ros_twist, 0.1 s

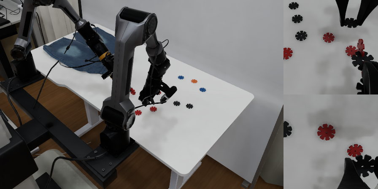R 248 -212 84, -4 22 -98, -99 -14 1, 31. L 235 -88 123, 3 -75 -66, -100 -8 4, 2. Camera -344 -717 794, 56 51 -66, 67 -74 0

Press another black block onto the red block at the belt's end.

right_twist: {linear: {x: -0.009, y: 0.054, z: 0.011}, angular: {x: 0.01, y: 0.02, z: 0.01}}
right_gripper: {position: 0.000}
left_twist: {linear: {x: 0.004, y: 0.006, z: -0.005}, angular: {x: 0.01, y: 0.05, z: 0.02}}
left_gripper: {position: 0.000}
